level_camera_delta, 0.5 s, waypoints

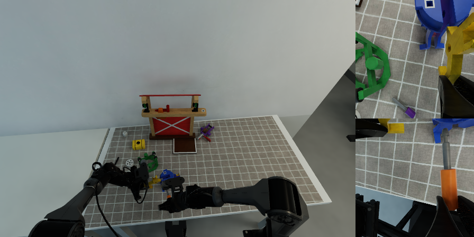R -30 815 238, -32 93 17, 92 26 28, 16. L -147 814 322, 47 87 13, 28 -1 -96, 12. Camera 889, 0 75 67, 100 0 0

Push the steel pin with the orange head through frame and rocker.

R516500504498500503484 L496502492500488500488
